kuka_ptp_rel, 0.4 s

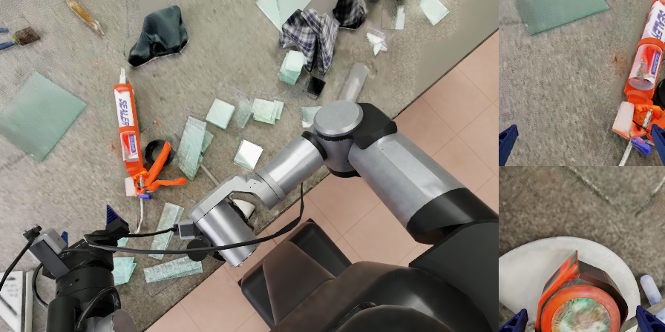R joints -60 -25 71 -107 -50 89 -57, 251 10 46, 7 12 -99, 85 -53 0, 80. L joints -8 14 5 -137 15 83 87, 438 225 205, 79 -10 -60, -14 -99 -2, 103. Camera 234 -62 822, 11 -9 -99, -65 -76 0

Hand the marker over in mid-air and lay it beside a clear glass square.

R: PTP_REL {A1 -4.17, A2 -3.41, A3 -2.90, A4 -6.17, A5 -6.10, A6 3.50, A7 2.53}
R: GRIP(80.8)
L: PTP_REL {A1 6.34, A2 5.97, A3 -4.37, A4 -3.18, A5 8.34, A6 -5.74, A7 1.90}
L: GRIP(86.8)
